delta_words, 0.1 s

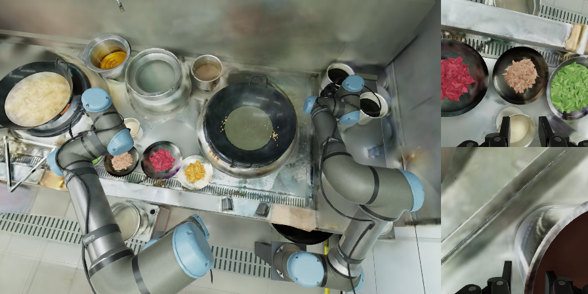R 591 1071 597, 15 98 14, 74 -21 64, 32. L -433 848 351, -28 96 -1, -96 -28 -1, 32. Camera 1207, 0 94 35, 100 0 0

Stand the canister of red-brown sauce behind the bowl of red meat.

R near 1 tipaway 0 close 32 L right 0 open 1
